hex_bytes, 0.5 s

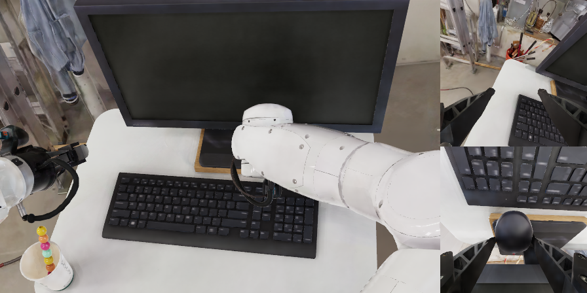R -6 804 564, 4 86 51, -99 -2 11, 61. L -395 710 532, 15 68 71, 96 -29 7, 84. Camera 869, -12 80 59, 99 15 0

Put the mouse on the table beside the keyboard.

9C06656F87F98048025C3800800800800800800016
